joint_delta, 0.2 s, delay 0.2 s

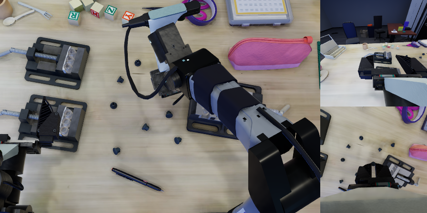R joints 28 100 70 -41 7 9, 355 -83 76, 35 4 -94, 30 -95 7, 15. L joints 0 0 1 -3 0 2, 261 244 182, 100 -1 -5, -1 -100 -5, 97. Camera 8 -2 859, 33 -7 -94, -1 -100 7

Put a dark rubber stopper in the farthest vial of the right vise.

R470299294750562515495
